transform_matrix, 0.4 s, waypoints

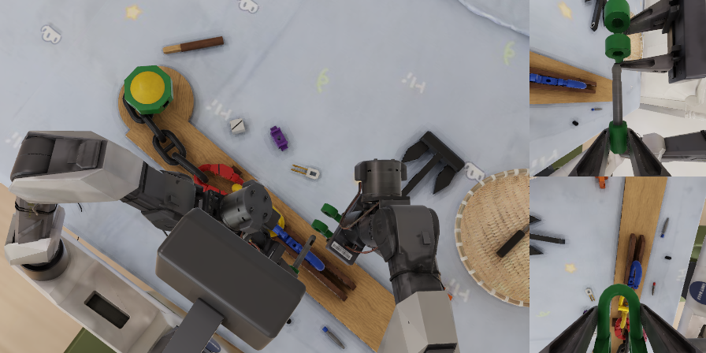R 318 -87 190, -8 26 -96, -100 -4 7, 46. L 205 -58 210, 1 -83 -56, 9 -56 82, 20. Camera 167 -38 1190, 15 11 -98, 58 -82 0
right matrix: 0.021 -0.996 -0.082 0.318 -0.965 -0.041 0.259 -0.087 -0.262 0.074 -0.962 0.190; gripper: 0.046
left matrix: 0.996 0.086 0.008 0.205 0.055 -0.562 -0.826 -0.058 -0.066 0.823 -0.564 0.210; gripper: 0.020

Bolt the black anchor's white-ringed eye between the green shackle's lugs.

right matrix: 0.458 -0.884 -0.090 0.244 -0.861 -0.467 0.202 -0.140 -0.221 -0.015 -0.975 0.229; gripper: 0.001
left matrix: 0.981 -0.053 0.185 0.212 0.089 -0.729 -0.679 0.060 0.171 0.683 -0.711 0.235; gripper: 0.000
